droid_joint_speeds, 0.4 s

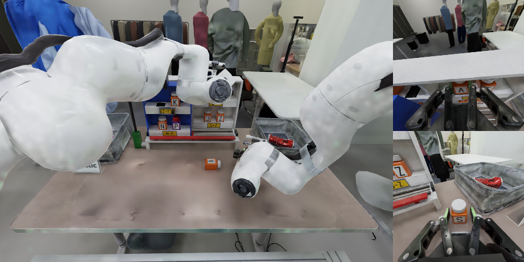R joints 13 14 18 -142 -116 119 157, 556 -266 33, 86 -38 -34, -41 -91 0, 60. L joints -48 35 15 -77 77 149 -96, 749 -68 264, 94 1 -35, 1 -100 0, 39. Camera -58 15 561, 83 -3 -55, -2 -100 2

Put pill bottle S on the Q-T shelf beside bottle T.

[0.00, -0.01, 0.00, -0.01, -0.01, 0.00, -0.01, 1.00, -0.23, -0.36, 0.03, -0.51, 0.24, -0.15, -0.28, 1.00]
